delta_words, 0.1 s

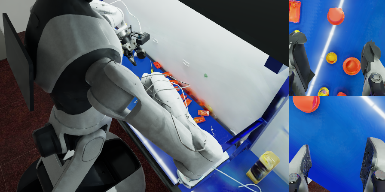R 59 843 660, 9 94 32, 97 0 -26, 59. L -30 771 916, 52 77 -38, -58 -1 -81, 57. Camera 941, 0 75 66, 100 0 0

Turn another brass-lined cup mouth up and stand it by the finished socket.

R left 13 down 3 away 20 ccw 2 open 1 L right 0 close 1
